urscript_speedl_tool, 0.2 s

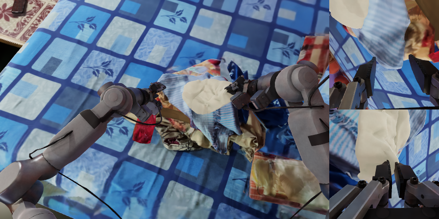R 223 814 487, -37 81 47, -64 -58 50, 10. L -16 906 536, 42 71 57, -63 68 -38, 43. Camera 1076, 0 89 45, 100 0 0

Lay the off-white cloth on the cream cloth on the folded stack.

speedl(in_tool([-0.005, 0.080, -0.153, 0.00, 0.02, 0.01]), a=5) # right
rq_move(255) # right
speedl(in_tool([0.000, 0.000, 0.000, 0.00, 0.00, 0.00]), a=5) # left
rq_move(148) # left
